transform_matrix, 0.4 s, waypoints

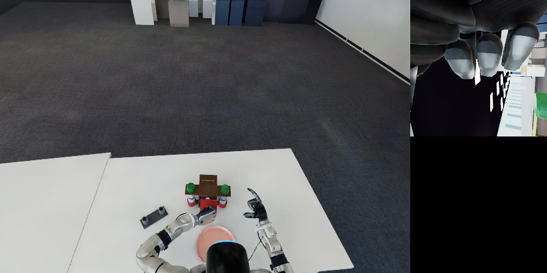R 302 -134 258, 16 95 28, -95 22 -22, 83, tips -25 -42 123, -24 -152 118, -1 -82 78, 13 -84 73, 29 -89 66. L 331 20 122, 69 -11 -71, -12 -99 3, 17, tips 22 76 131, 19 105 130, 20 80 82, 32 83 75, 44 86 63. Camera -127 66 1125, 68 -3 -73, -1 -100 3
right matrix: 0.267 -0.951 0.156 0.302 0.228 0.219 0.949 -0.134 -0.936 -0.218 0.276 0.258; gripper: 0.083; thumb: -0.025 -0.042 0.123; index: -0.024 -0.152 0.118; middle: -0.001 -0.082 0.078; ring: 0.013 -0.084 0.073; little: 0.029 -0.089 0.066
left matrix: 0.711 -0.118 0.693 0.331 -0.061 -0.992 -0.107 0.020 0.700 0.034 -0.713 0.122; gripper: 0.017; thumb: 0.022 0.076 0.131; index: 0.019 0.105 0.130; middle: 0.020 0.080 0.082; ring: 0.032 0.083 0.075; little: 0.044 0.086 0.063

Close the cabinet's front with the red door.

right matrix: 0.268 -0.951 0.155 0.302 0.229 0.219 0.949 -0.134 -0.936 -0.218 0.276 0.258; gripper: 0.086
left matrix: 0.680 -0.123 0.723 0.345 -0.090 -0.992 -0.085 0.027 0.727 -0.008 -0.686 0.100; gripper: 0.000; ring: 0.032 0.083 0.074
